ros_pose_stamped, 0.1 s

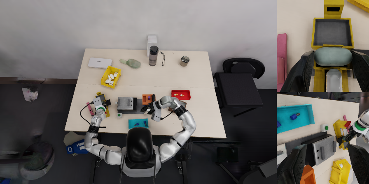R 245 -39 214, -15 69 -71, 12 72 68, 56. L 375 290 65, 75 23 -62, 29 -96 0, 50. Camera 2 0 1058, 41 0 -91, -4 -100 -2
right_pose: {position: {x: 0.2452, y: -0.0387, z: 0.2139}, orientation: {x: -0.027, y: -0.923, z: -0.371, w: 0.094}}
right_gripper: {position: 0.0557}
left_pose: {position: {x: 0.3754, y: 0.2900, z: 0.0650}, orientation: {x: -0.890, y: -0.135, z: -0.431, w: 0.064}}
left_gripper: {position: 0.0497}

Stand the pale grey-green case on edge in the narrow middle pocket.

right_pose: {position: {x: 0.2451, y: -0.0386, z: 0.2137}, orientation: {x: -0.028, y: -0.923, z: -0.371, w: 0.095}}
right_gripper: {position: 0.0564}
left_pose: {position: {x: 0.3763, y: 0.2881, z: 0.0610}, orientation: {x: -0.889, y: -0.135, z: -0.434, w: 0.059}}
left_gripper: {position: 0.0366}
